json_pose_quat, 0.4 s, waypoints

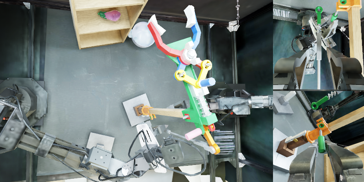R -33 -103 191, -13 98 -14, 48 19 86, 12. L -101 -52 291, 33 -81 -49, 93 38 -1, 32. Camera -4 200 850, 6 -26 -96, -1 -97 26
{"right": {"position": [-0.033, -0.103, 0.191], "rotation": [0.211, -0.146, -0.742, -0.619], "gripper": 0.012}, "left": {"position": [-0.101, -0.052, 0.291], "rotation": [0.418, 0.480, 0.717, -0.284], "gripper": 0.032}}

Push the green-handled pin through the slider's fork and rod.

{"right": {"position": [-0.033, -0.103, 0.192], "rotation": [0.212, -0.147, -0.742, -0.619], "gripper": 0.000}, "left": {"position": [-0.098, -0.053, 0.291], "rotation": [0.419, 0.481, 0.717, -0.282], "gripper": 0.029}}
